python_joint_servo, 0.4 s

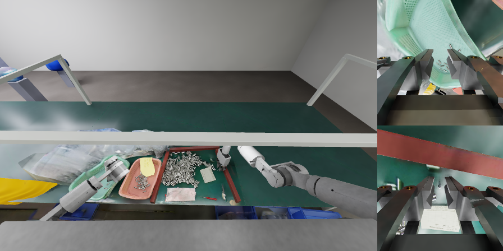R joints 136 -93 -79 -30 -2 73 82, 588 -240 30, 0 0 -100, -94 -35 0, 18. L joints 79 90 -69 -87 21 100 27, 489 533 139, 21 49 -85, -85 -33 -40, 23. Torso joints 117. Base. Camera 103 -1 966, 72 0 -70, 0 -100 -1
right.servo_j([2.370, -1.624, -1.370, -0.524, -0.035, 1.277, 1.428])
right.gripper.move(0.018)
left.servo_j([1.386, 1.576, -1.206, -1.512, 0.370, 1.741, 0.477])
left.gripper.move(0.023)
torso.move(0.117)
base.move(0.000, 0.000, 0.000)

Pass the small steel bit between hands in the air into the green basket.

right.servo_j([2.376, -1.621, -1.369, -0.495, -0.034, 1.255, 1.428])
right.gripper.move(0.017)
